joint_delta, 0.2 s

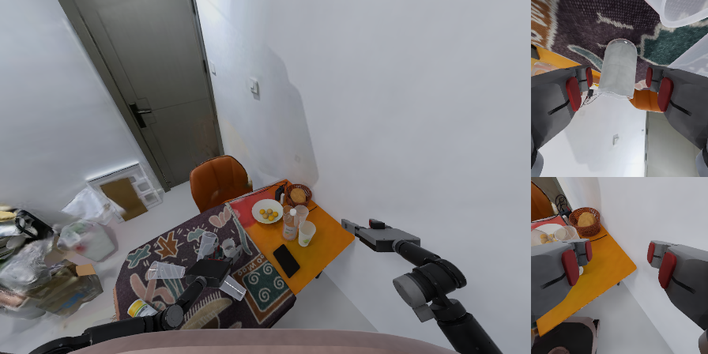R joints -107 90 -114 120 -26 -60 -156, 535 -422 245, 74 -2 -67, -2 -100 1, 106. L joints -88 -92 142 -36 109 34 36, 509 187 55, 78 -20 -59, 17 98 -10, 106. Torso joints 221. Base. Camera 77 -1 958, 73 0 -68, 0 -100 0

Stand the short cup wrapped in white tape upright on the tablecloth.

L522510492454476496544500 B500500500
